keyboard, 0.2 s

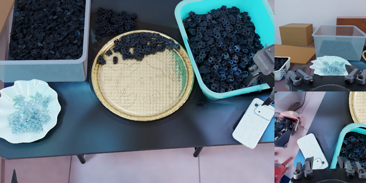R 290 762 352, -6 100 2, -49 -4 87, 57. L -318 771 160, -12 25 96, 99 -2 13, 90. Camera 915, 0 90 43, 100 0 0

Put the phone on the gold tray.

R> d8 f15 s25 i1 q8 l2 z12
